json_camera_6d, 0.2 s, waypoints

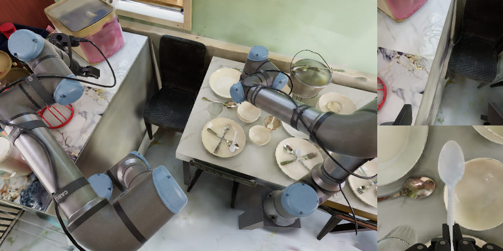R 269 -128 1120, -1 51 86, 81 51 -29, 7. L -395 -190 830, 1 0 100, 100 2 -1, 87. Camera 1049, 0 -49 -87
{"right": {"position": [0.269, -0.128, 1.120], "rotation": [0.586, -0.693, 0.421, 0.810, 0.508, -0.292], "gripper": 0.007}, "left": {"position": [-0.395, -0.190, 0.830], "rotation": [0.025, -1.000, 0.001, 1.000, 0.025, -0.013], "gripper": 0.087}}

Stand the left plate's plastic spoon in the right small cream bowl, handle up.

{"right": {"position": [0.294, -0.067, 1.079], "rotation": [0.497, -0.740, 0.453, 0.868, 0.429, -0.251], "gripper": 0.000}, "left": {"position": [-0.395, -0.190, 0.830], "rotation": [0.025, -1.000, 0.001, 1.000, 0.025, -0.013], "gripper": 0.087}}
